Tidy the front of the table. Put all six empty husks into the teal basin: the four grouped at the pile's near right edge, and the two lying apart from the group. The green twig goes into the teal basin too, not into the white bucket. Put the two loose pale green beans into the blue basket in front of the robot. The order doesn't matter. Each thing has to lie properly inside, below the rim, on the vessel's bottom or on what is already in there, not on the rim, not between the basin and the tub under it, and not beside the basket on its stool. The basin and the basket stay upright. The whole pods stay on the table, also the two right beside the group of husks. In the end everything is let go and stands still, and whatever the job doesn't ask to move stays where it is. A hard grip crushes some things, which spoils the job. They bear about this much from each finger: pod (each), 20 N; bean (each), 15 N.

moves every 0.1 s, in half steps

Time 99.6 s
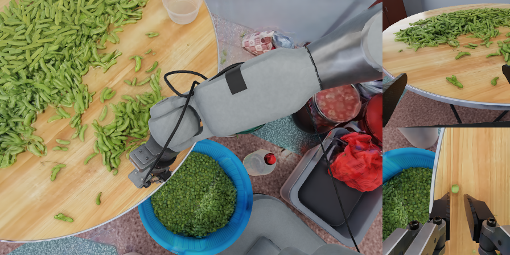C577 R472684250475592470430504571019e570571297 L422654195450529582585498552100e531663085

R497498503
R497498503
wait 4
R495514493
R489528488
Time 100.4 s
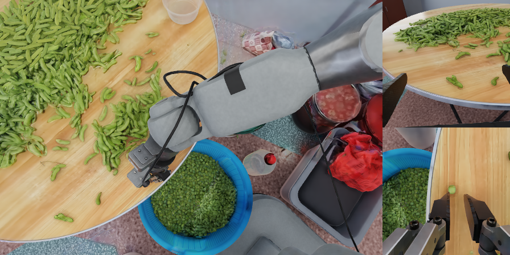C577 R471685250474592471430503572019e569571296 L422654195450529582585498552100e531663085

R492538485e467504489
R494536489e468500487
R500530500
R501522501
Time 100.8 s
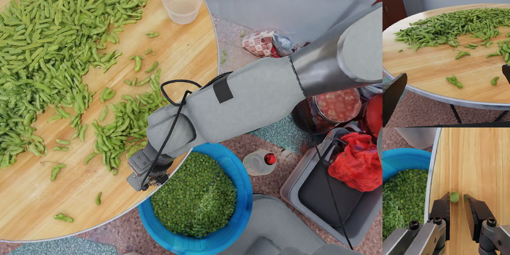C577 R470691249474592471430503571019e565572295 L422654195450529582585498552100e531663085

R503520500
R503516500e487496494
R501510501500500497495e488494492
R500504503501500499495
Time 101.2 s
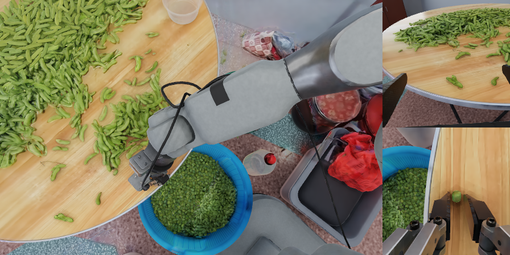C577 R470694249475592471430504572017e563572294 L422654195450529582585498552100e531663085

R499500501500500500494
R501500499500500500494
R501500499500500500495
R503500497500500500495
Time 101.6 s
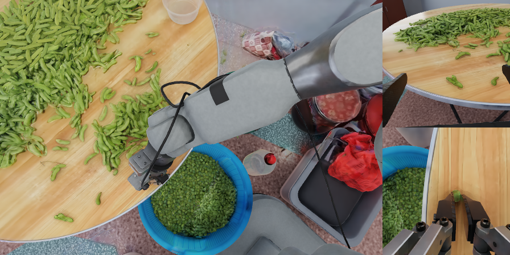C577 R470694249475592471430504572010e563572294 L422654195450529582585498552100e531663085

hold
hold
hold
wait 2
R501488501
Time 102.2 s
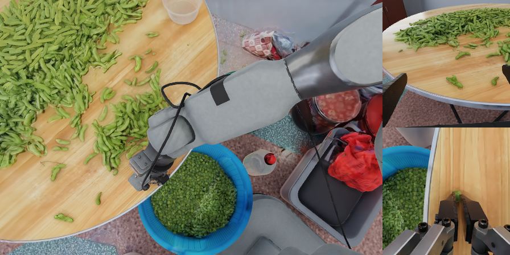C577 R470694249475592471430504572008e563572294 L422654195450529582585498552100e531663085

R504476504
R506448508
R509428511
R503448508
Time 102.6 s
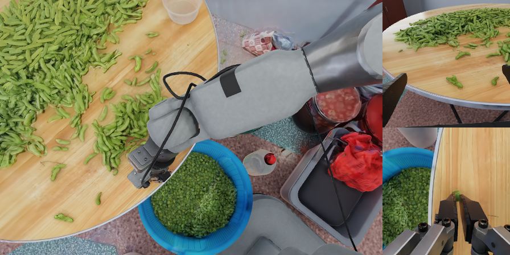C577 R472684251475592471431503572008e567567294 L422654195450529582585498552100e531663085

R500482503
R504502496
R503502497e494492495
hold
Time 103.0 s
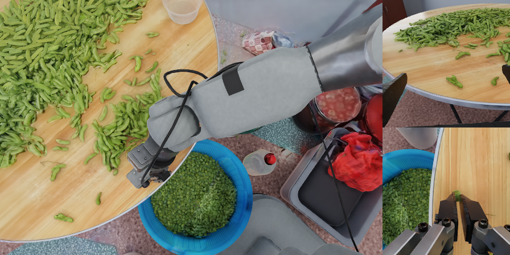C577 R472683250475592471431504572008e568566293 L422654195450529582585498552100e531663085

hold
hold
hold
R522496493499500501500
R546494485497500503500
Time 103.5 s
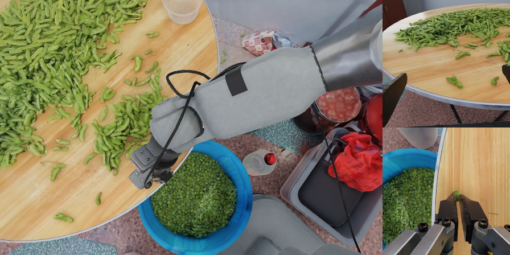C577 R474683250474592470430503572008e571565294 L422654195450529582585498552100e531663085

R575502476494502503500
R595510467494502503500
R610538462497504500500
R613560459499504499500
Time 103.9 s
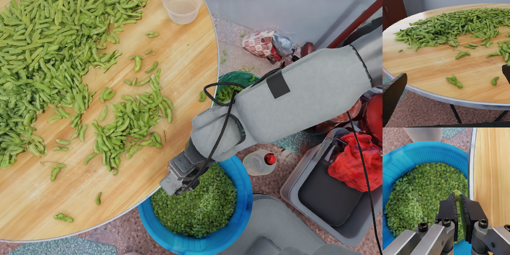C577 R489685245471591470432503574008e583565297 L422654195450529582585498552100e531663085

R603588461498504496500
R588606466500504494500
R568620473503502494500
R558626477503502494500
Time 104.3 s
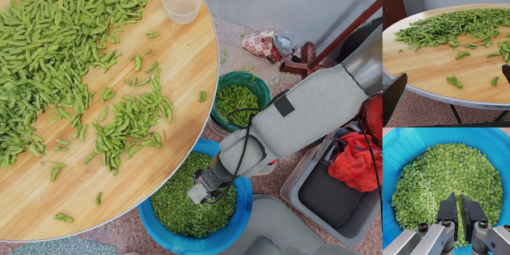C577 R506708239472592472435503576008e584577302 L422654195450529582585498552100e531663085

R544630484501502493500
R536634490501504493500
R523636499504504496500e472616510
R520638499e482624505
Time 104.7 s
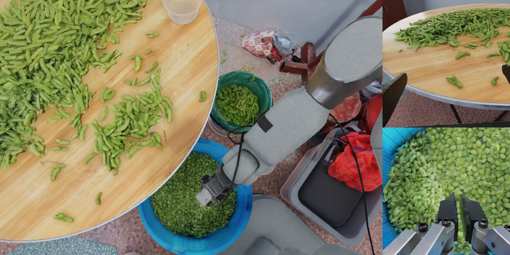C577 R512731237474593474436504576008e577593304 L422654195450529582585498552100e531663085

R508620500
R502606504501502499500
R499582507
R500568508e494558492
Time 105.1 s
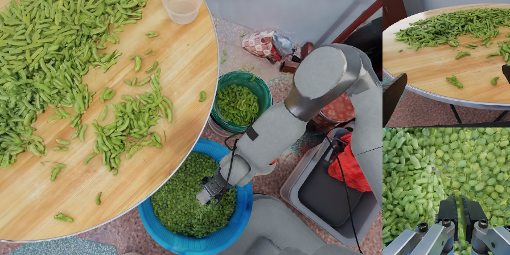C577 R514753237475593474436504577008e572611302 L422654195450529582585498552100e531663085

R499548510e503544494
R499534504
R496516504
R496506502
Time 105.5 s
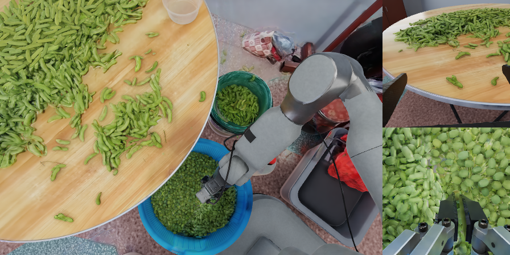C577 R514758237475593474437504577008e572616302 L422654195450529582585498552100e531663085

R494500503
R496500502
hold
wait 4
R500500500500500500507
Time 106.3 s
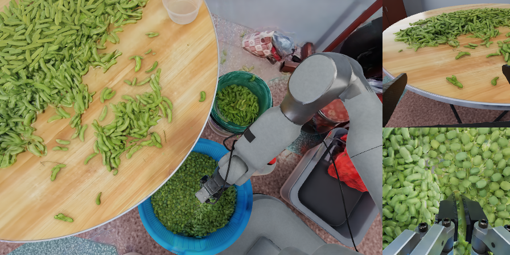C577 R513758238475593475437504577008e572616302 L422654195450529582585498552100e531663085

R500500500500500500507
R500500500500500500505
hold
hold
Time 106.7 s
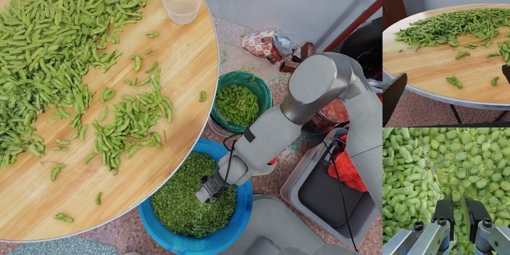C577 R513758238475593475437504577014e572616302 L422654195450529582585498552100e531663085

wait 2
R501476499
R501454499
R500420500500498500500
R501402499501496499500
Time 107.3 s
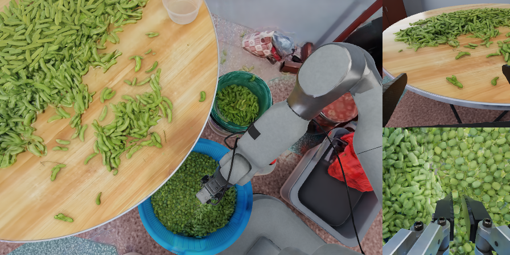C577 R514748238476594475436504576014e575608303 L422654195450529582585498552100e531663085

R499382499501492499500e543424515
R497370497500488500500e547416510
R489364506501482501500
R488366511504476501500
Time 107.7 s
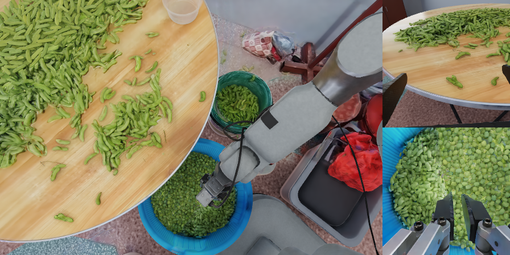C577 R514726238480594473429505571014e582593305 L422654195450529582585498552100e531663085

R481370524507470501500
R479372529508466500500
R468382544510460501500
R460392553511456502500
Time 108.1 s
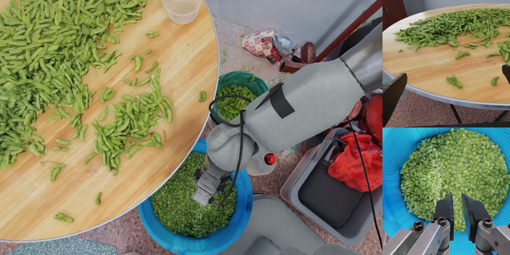C577 R512702242488595472414504550014e584572300 L422654195450529582585498552100e531663085

R454412569513458501500
R448426572510458501500
R442444585511458499500e468484485
R437456594513460501500e461500489
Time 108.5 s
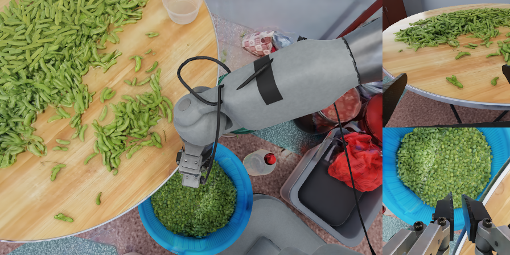C577 R503686259499597477401502515014e577562295 L422654195450529582585498552100e531663085

R427472601513462501500
R425484610514464499500
R430496601514472499500
R441504589513480501500e455540499
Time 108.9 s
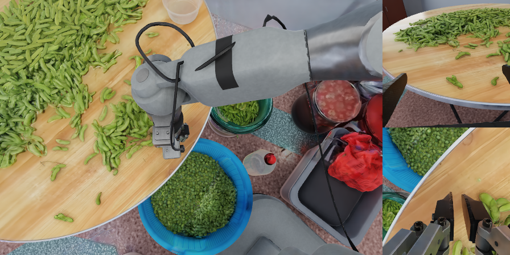C577 R490683279504599487401503490014e565565292 L422654195450529582585498552100e531663085

R457508569508488500500e469542504
R462510551506492500500
R473506535504494501500
R483504525504498501500
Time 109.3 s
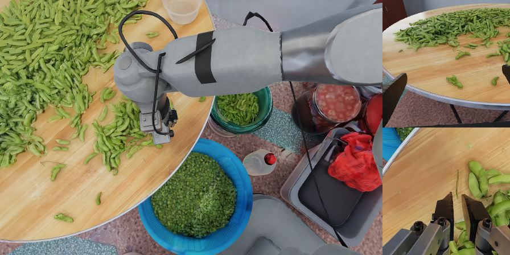C577 R483685288505600492401503484014e560571292 L422654195450529582585498552100e531663085

R492502515
R499502504
hold
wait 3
R504516493
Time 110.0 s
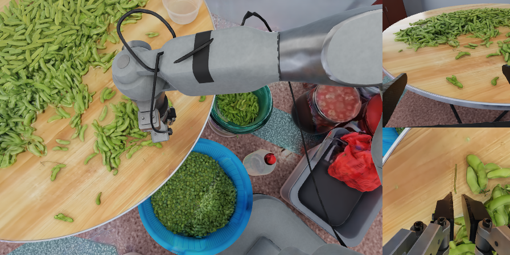C577 R482685289505600493401503484014e559571292 L422654195450529582585498552100e531663085

R505530483
R505538480
R505536483
R501530490e498526509
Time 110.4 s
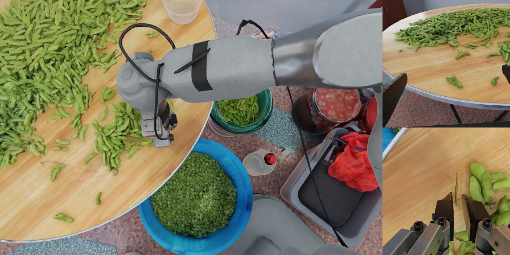C577 R483692287505600493401504484014e558574292 L422654195450529582585498552100e531663085

R503524494e499526510
R500516494
R499512499
R496506499499500501485
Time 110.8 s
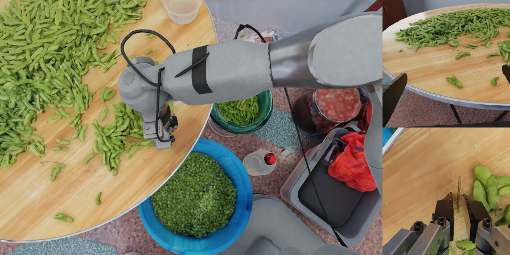C577 R483694286505600493401504483011e558576293 L422654195450529582585498552100e531663085

R497506497499500501485
R500504497500500500492
hold
hold
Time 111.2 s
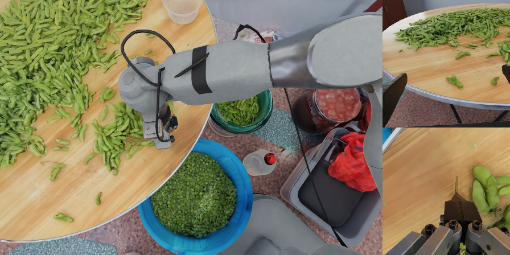C577 R483695286505600493401504483001e558577293 L422654195450529582585498552100e531663085

hold
R500490503
R503478506
R515450513
R524426519e546472512
R513446512e533484508
